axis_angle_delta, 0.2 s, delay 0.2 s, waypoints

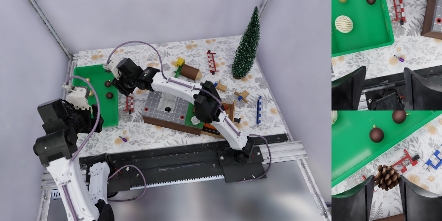R 366 211 132, 43 64 -64, 84 -53 4, 41. L 153 301 251, 73 -15 -66, -19 -98 1, 63. Camera -167 44 881, 46 -3 -89, -11 -99 -2

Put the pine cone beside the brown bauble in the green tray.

right position: -4.8 11.1 -1.0; rotation: 0.43 -0.71 0.56 14.2; gripper: 0.0
left position: 0.0 0.0 0.0; rotation: 0.61 -0.09 0.79 0.3; gripper: 6.4
